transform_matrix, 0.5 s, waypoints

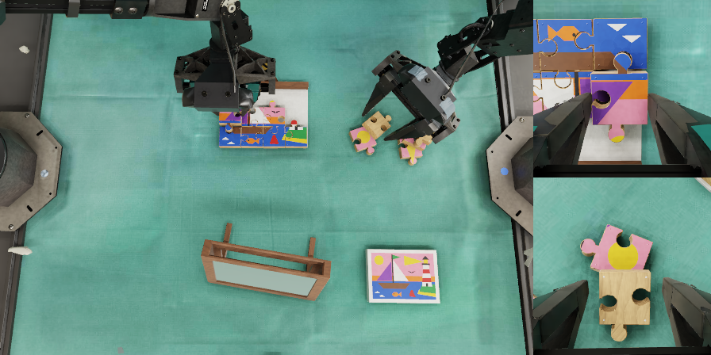R 84 -177 33, -34 53 -77, 74 66 12, 50. L 106 75 37, -38 1 -92, 1 100 1, 37. Camera -133 8 664, 19 1 -98, 1 -100 0
right matrix: -0.577 0.741 -0.344 0.084 0.531 0.660 0.532 -0.177 0.621 0.125 -0.774 0.033; gripper: 0.050
left matrix: -0.925 0.006 -0.380 0.106 0.002 1.000 0.012 0.075 0.380 0.010 -0.925 0.037; gripper: 0.037

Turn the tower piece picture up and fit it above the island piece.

right matrix: -0.579 0.739 -0.345 0.084 0.529 0.662 0.531 -0.178 0.621 0.124 -0.774 0.032
left matrix: -0.925 0.009 -0.381 0.106 0.004 1.000 0.013 0.076 0.381 0.011 -0.925 0.032; gripper: 0.026
